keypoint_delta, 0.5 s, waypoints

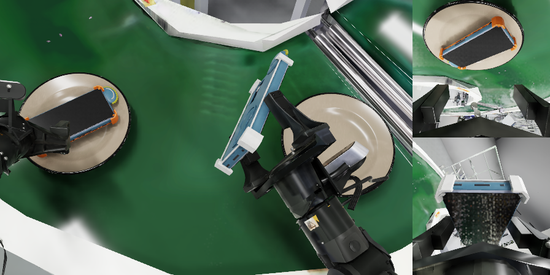R 80 525 258, -55 -11 83, 37 -92 12, 79. L -265 681 324, 7 74 67, -99 0 11, 83. Camera 871, 3 91 41, 100 -3 0

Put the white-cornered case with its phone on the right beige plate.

R491536561571607475469628511 L500500500495501500504500499
